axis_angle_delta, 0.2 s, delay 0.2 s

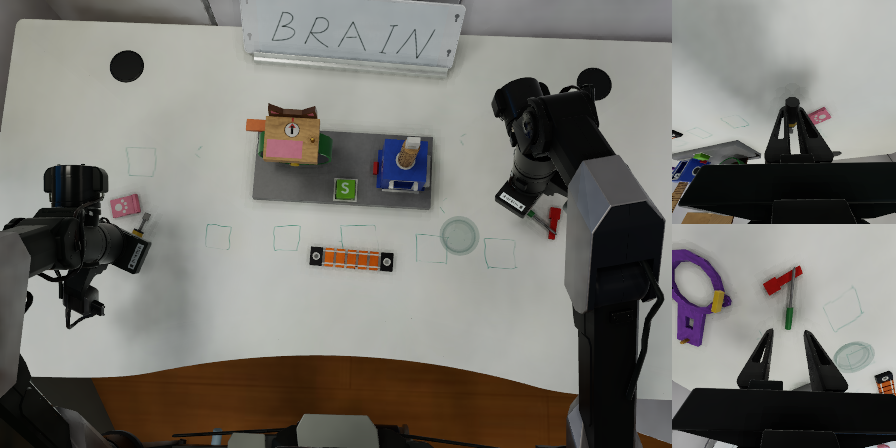R 401 -278 47, -15 -21 -97, -79 61 -1, 44. L 310 336 41, 14 -7 -99, 38 92 -1, 15. Camera 195 14 951, 17 1 -99, 3 -100 0

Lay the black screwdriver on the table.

right rotation: -0.86 -0.20 0.46 0.1; gripper: 4.5
left position: 0.3 -0.3 0.9; rotation: -0.09 -0.27 -0.96 3.8; gripper: 0.0
